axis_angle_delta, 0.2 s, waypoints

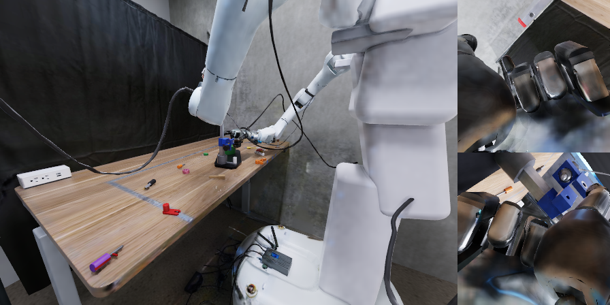R 475 44 131, -14 97 -21, -99 -14 1, 86, tips -35 -114 246, -34 -217 245, -5 -142 145, 21 -138 143, 37 -147 131. L 445 169 364, -6 -100 -2, 100 -6 -3, 40, tips -45 142 232, -45 192 230, -20 155 132, 0 156 130, 15 166 116. Camera 20 779 294, 52 -82 -26, -84 -54 0

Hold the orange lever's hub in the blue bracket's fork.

right position: 0.1 -0.7 0.2; rotation: -0.29 0.77 0.57 0.1; gripper: 8.9; thumb: 0.0 0.0 0.0; index: 0.0 0.0 0.0; middle: 0.0 0.0 0.0; ring: 0.0 0.0 0.0
left position: 0.0 0.0 0.0; rotation: -0.01 -0.25 -0.97 0.1; gripper: 4.3; thumb: 0.0 0.0 0.0; index: 0.0 -0.1 0.0
